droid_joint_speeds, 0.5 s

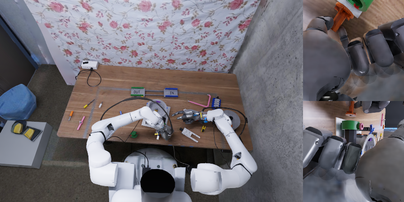R joints -43 -63 -26 -96 43 -19 55, 435 -152 146, -55 82 -15, -55 -22 80, 94, tips -72 -111 227, -73 -228 226, -21 -142 134, -1 -145 130, 17 -145 120. L joints 7 25 69 -103 60 -61 -45, 361 -42 40, 58 26 -77, -13 -91 -40, 12, tips -71 157 213, -73 179 214, -35 150 115, -15 151 116, 7 157 113. Camera -93 26 1264, 51 0 -86, 5 -100 2

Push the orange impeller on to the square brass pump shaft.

[0.04, 0.01, -0.04, 0.02, -0.02, -0.01, 0.05, 0.00, 0.000, 0.000, 0.000, 0.000, 0.000, 0.000, 0.000, 0.000, 0.000, 0.000, 0.000, 0.000, 0.000, 0.000, 0.000, -0.07, -0.01, 0.06, 0.04, 0.01, 0.02, 0.07, 1.00, 0.000, 0.000, 0.000, 0.000, 0.000, 0.000, 0.000, 0.000, 0.000, 0.000, 0.000, 0.000, 0.000, 0.000, 0.000]
